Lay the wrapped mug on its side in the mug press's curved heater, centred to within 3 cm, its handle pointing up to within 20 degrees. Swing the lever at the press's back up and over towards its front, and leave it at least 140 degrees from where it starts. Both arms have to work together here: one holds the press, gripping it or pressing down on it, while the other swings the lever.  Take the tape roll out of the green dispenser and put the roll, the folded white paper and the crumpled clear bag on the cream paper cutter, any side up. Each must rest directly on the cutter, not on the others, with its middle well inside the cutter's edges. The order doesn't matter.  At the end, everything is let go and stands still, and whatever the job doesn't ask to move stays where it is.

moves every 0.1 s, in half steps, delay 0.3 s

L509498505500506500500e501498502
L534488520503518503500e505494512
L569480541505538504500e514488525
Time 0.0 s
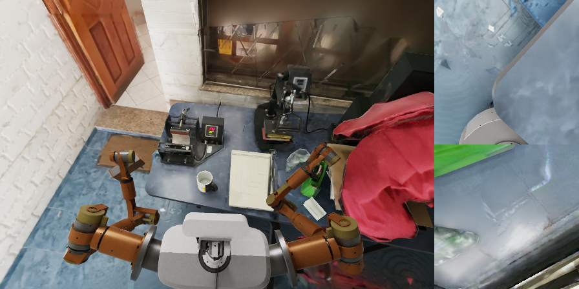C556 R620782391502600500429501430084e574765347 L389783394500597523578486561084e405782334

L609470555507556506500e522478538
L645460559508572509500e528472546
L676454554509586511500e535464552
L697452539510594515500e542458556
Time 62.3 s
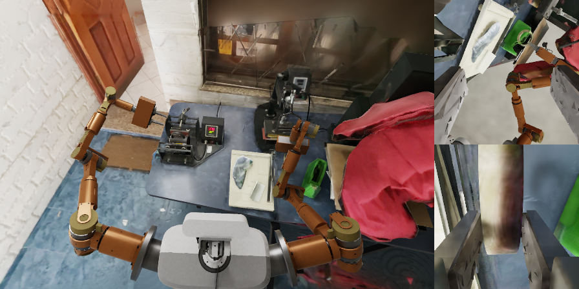C556 R592773417506600499599493488018e579758357 L429741453591540488541420544042e353716379

hold
hold
hold
R502512501
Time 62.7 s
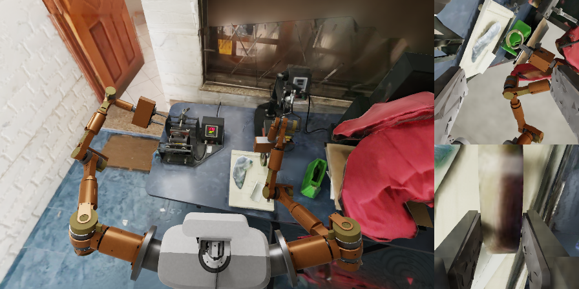C556 R571773416500600495600500504018e569755355 L429741453591540488541420544042e353716379

R500524500
R500518500
R500516500e534518499
R500524500e538524497
R506518500
R502518499
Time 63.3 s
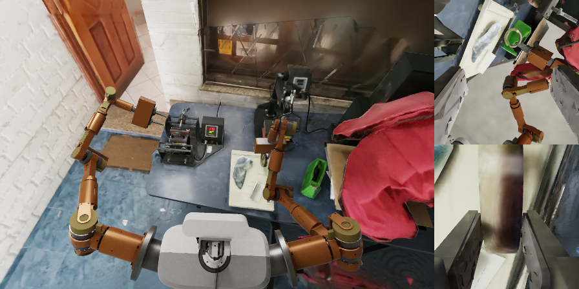C556 R570777417500600496600500504018e571757354 L429741453591540488541420544042e353716379

R498524499
R498518499e526514497
R500514500e531514501
R506518500
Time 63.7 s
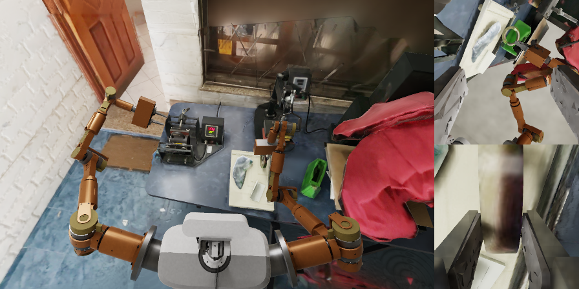C556 R572781417500600496600500503018e575760354 L429741453591540488541420544042e353716379

R502518499
R500514500
R500506500500500500518e516506501
R500502500500500500518e516504503
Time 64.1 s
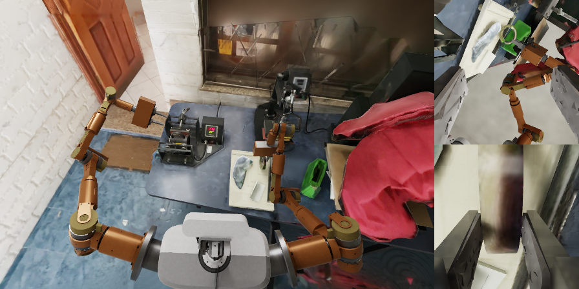C556 R572785417500600495600500503018e578762353 L429741453591540488541420544042e353716379

R502500501500500500506
hold
hold
hold
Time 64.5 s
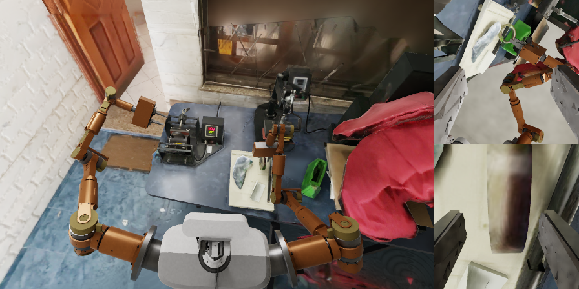C556 R571785417500600496600500504035e580763353 L429741453591540488541420544042e353716379

R500488500500500500507
R500476500500500500507
R500472500
R500482500
R500484500e519496512
R500476500e522492517
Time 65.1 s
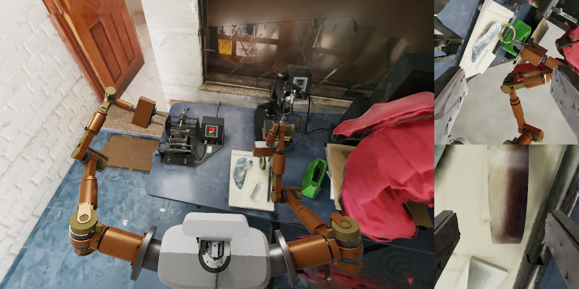C556 R571782416500600495600500503042e581762354 L429741453591540488541420544042e353716379

R501470502
R499482502
R500496500
hold
